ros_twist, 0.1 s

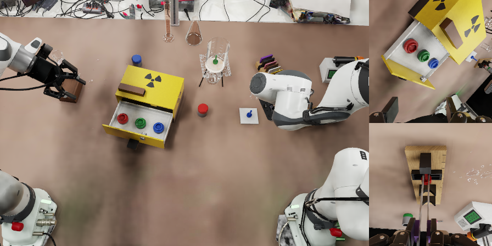R 397 -518 168, 20 -72 -67, 96 26 0, 22. L 371 341 272, -14 -75 -64, 54 -60 59, 65. Camera -198 -30 1184, 44 -1 -90, 2 -100 2

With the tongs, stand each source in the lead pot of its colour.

right_twist: {linear: {x: 0.013, y: -0.019, z: 0.000}, angular: {x: 0.00, y: 0.00, z: 0.00}}
right_gripper: {position: 0.000}
left_twist: {linear: {x: 0.000, y: 0.000, z: 0.000}, angular: {x: 0.00, y: 0.00, z: 0.00}}
left_gripper: {position: 0.064}
